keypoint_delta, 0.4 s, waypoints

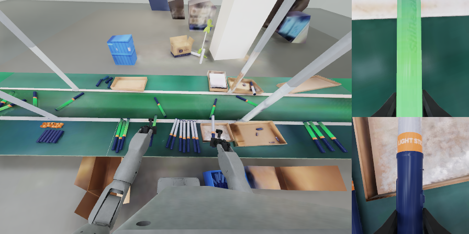R 333 804 278, 8 87 49, 98 2 -19, 26. L -198 843 399, 4 88 48, 100 -2 -5, 26. Base. Head 0 57. Camera 914, 1 84 54, 100 -2 0

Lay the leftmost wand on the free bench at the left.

R622508516557494503514500484 L358508502479502501510500497 B500500500
